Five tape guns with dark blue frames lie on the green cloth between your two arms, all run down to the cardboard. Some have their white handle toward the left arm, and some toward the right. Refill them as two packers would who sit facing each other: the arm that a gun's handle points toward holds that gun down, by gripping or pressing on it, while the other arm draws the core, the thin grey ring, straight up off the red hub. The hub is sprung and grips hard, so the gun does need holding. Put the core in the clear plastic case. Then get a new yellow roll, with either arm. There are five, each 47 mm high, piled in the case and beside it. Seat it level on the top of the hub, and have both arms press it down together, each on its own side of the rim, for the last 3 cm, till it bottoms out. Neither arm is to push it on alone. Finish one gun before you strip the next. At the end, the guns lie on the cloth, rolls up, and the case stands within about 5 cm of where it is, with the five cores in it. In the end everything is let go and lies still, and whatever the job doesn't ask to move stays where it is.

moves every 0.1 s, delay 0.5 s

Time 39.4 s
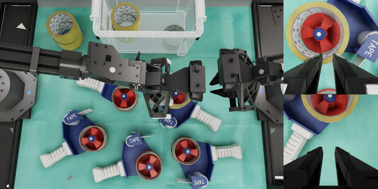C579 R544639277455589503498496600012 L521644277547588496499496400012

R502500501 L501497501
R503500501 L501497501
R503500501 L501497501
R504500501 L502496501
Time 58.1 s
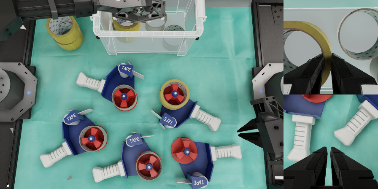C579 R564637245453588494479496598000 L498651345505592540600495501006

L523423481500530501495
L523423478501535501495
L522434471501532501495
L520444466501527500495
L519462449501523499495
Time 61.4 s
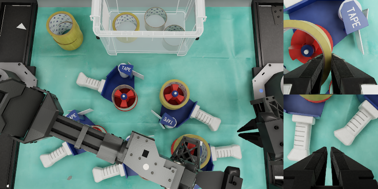C579 R564637245453588494479496598000 L534648225536592487472497404006

L499500497
L499501498
hold
hold
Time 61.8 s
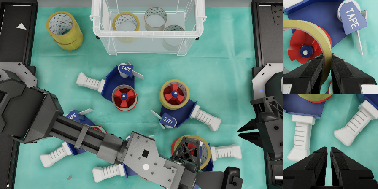C579 R564637245453588494479496598000 L534648225537592486472497404006

hold
hold
hold
hold
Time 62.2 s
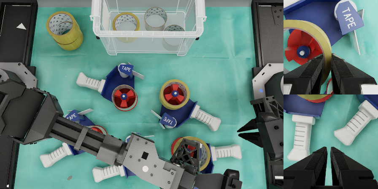C579 R564637245453588494479496598000 L534648224536592486471497404006

hold
L498508503
R500500500 L496517503498500500495
L496522502498500501495
L499517503
L500506503
L500506503
L499505503500499501516
L499504503500499502516
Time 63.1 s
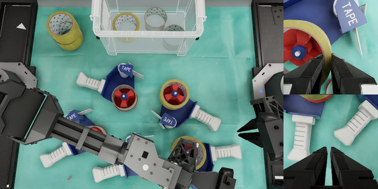C579 R564637245453588494479496598000 L533655224535593486471496404006

L499504503500499502512
L500503503
L502500503
L502499503
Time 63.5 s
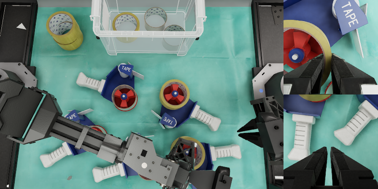C579 R564637245453588494479496598000 L533656224536592484470495405007

L502498502
R500499500 L503477501500500498500
R499498499 L504456499499500496500
R489498493500500500514 L500453502498496494500
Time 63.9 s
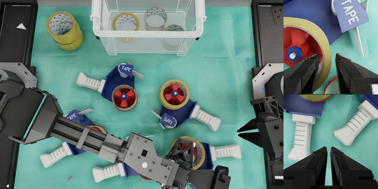C579 R564637245453588494479496598000 L532658224534593484471495405020

R479498487501500499507 L495454507498492491500
R464501477500501500508 L489462514498485486492
R454504471 L484472519498481483492
R453510470 L483485516500483483494
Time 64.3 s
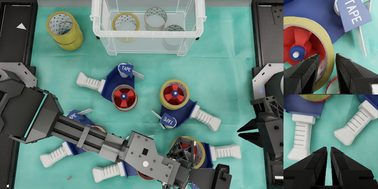C579 R564636245453588494479496598000 L532656224534593485471495404020

R456515473 L484493511501486485500
R472518483 L488504503502493490500
R485518492 L492511498501498494500
R495511498 L495507496501501497500
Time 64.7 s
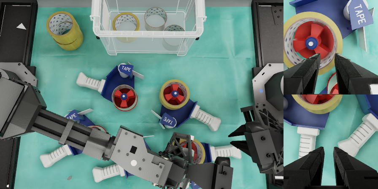C579 R556637240454589495479495598009 L531645229545589489485495401016

R498505500 L497500496
R501502502 L496497496
R502501502 L496497496
R502501502 L496497496
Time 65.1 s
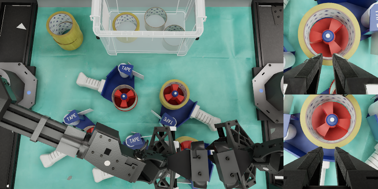C579 R543643231454589495479495598011 L528646234558581498503496400012

R502501502 L496496495
R502501502 L497496495
R502500502 L498496496
R501500502 L499496499
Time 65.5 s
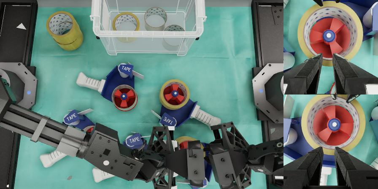C579 R542644230453588494479495598011 L528647235560580499503496400012

L500498500
hold
hold
hold
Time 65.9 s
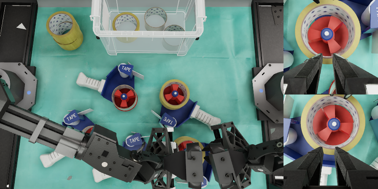C579 R542645231453588494479495598011 L527647234560580498501497400012

hold
hold
hold
R501508500500499499500 L498508500500500501500
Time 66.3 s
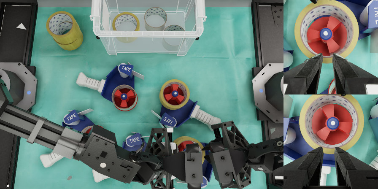C579 R542645231453588495480495598011 L527647233560580498501497400012

R502516501 L496516498501501502500
R501517501 L497517499
R501516500 L498517499
R500513500 L498520499
R501513500 L498524499
R501516501 L497531500
R502521503 L497536501
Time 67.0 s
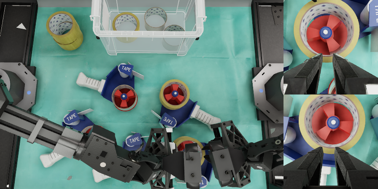C579 R543647231453588493479496598011 L527648233560580498501496400012

R503525504503500498500 L496536502
R504525506503500498500 L494538503501500503500
R504522503 L494536504501500503500
R505521503 L494536503502500503500
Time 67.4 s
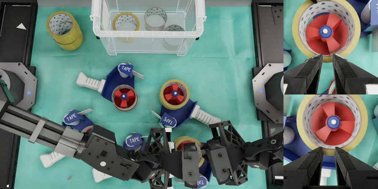C579 R543649231453588493479497598011 L527650233561579497501496400012

R505518503 L495531503502500503500
R505515503502499498500 L495529504502500504500
R505513503502499497500 L494528503502500505500
R504511502502500497500 L495526503502499505500
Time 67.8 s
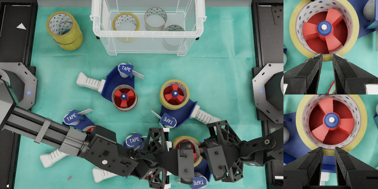C579 R543655232453588494479496598011 L526656233562579497501495400012

R502504500 L498513502502500504500
R499497497501500498500 L501499499501500503500
R500489498 L501489499501500504500
R499480498 L502480499
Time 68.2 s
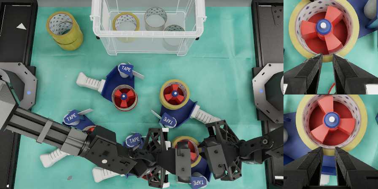C579 R542657232451587492479497598011 L526658233563578496500495400012

R498483497 L504482498
R497488496 L505486499
R497493496 L504492499
R497494496 L504493499
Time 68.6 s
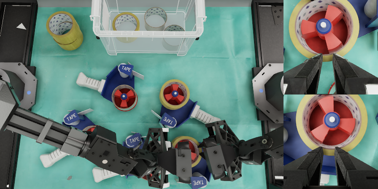C579 R543656232453588493479496598011 L526658233561579497500496400012

R496494496 L504493499
R496494496 L504493499
R497496497 L503494499
R499498498 L502497500
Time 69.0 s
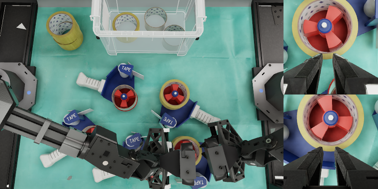C579 R543653232454589494480496598011 L526655233559581498501497400012

L502498500
hold
hold
hold
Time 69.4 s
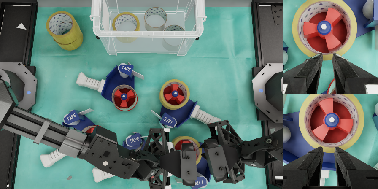C579 R543652232454588494479496598011 L526654233559580497501496400012

hold
R490496500501499500500 L488495496500505500500
R480491499501498500500 L476489492500510500500
R460489499500497500500 L453492486501521502495
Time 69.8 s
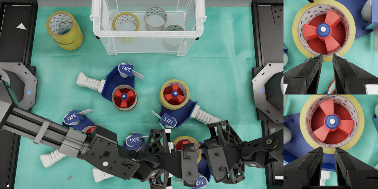C579 R542652232453588494479496598011 L527653233560580497500496400012

R446489499500496500500 L436498478501529503495
R438491499500495500506 L429505474501532505500
R437492498499495500506 L429508474501532506500
R438493497499495499500 L432511477501530507495
R438493496499496499500 L434513479501529507495
R449500496499497499500 L445520482501524507500
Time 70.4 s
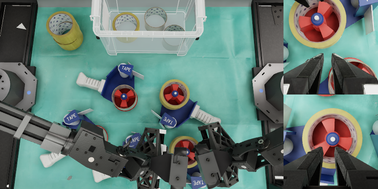C579 R534648230453588492473495596011 L518648230559580488483498401007

R460505497498498499500 L454526486501518507500
R477513498 L471532492501510506500
R489517499 L484533497501503505500
R496511500 L491528500501500504500
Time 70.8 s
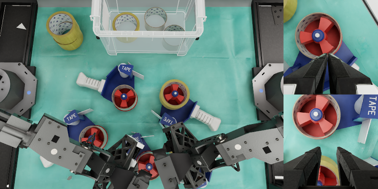C579 R513646228454588488464494593016 L495647222547583468445500417000

R498504499 L491526501502500505500
L492521501502500505500
L491521502502500505500
L492521502502500505500
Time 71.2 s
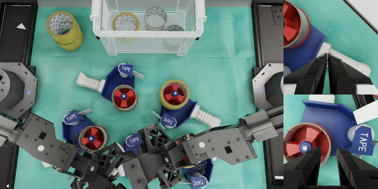C579 R501649227456589486461495592016 L483651217537584460428498430000

L492521502502500505500
L494515501502500503500
L496509500
R501502502 L498504500
